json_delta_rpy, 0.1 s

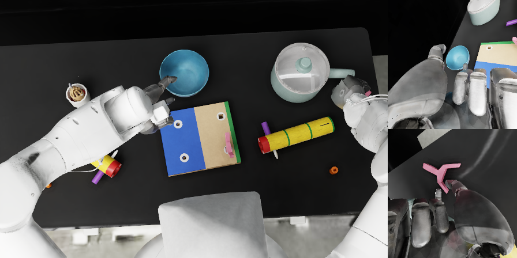R 508 -496 12, 17 -57 -81, -96 -28 0, 20, tips -52 -77 196, -49 -105 195, -30 -76 98, -10 -80 92, 9 -86 81. L 523 37 205, 48 -82 -32, -36 15 -92, 70, tips -54 58 196, -55 138 197, -25 80 97, -5 82 91, 13 87 82. Camera 124 27 1283, 26 -3 -96, -11 -99 0

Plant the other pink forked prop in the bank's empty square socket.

{"right": {"position": {"x": 0.0, "y": 0.3, "z": -0.5}, "rotation": {"roll": -0.2, "pitch": 0.0, "yaw": 0.0}, "grip": 0.00, "thumb": {"thumb_x": 1.3, "thumb_y": -2.1, "thumb_z": -1.4}, "index": {"index_x": 0.6, "index_y": 1.4, "index_z": -0.8}}, "left": {"grip": 0.73}}
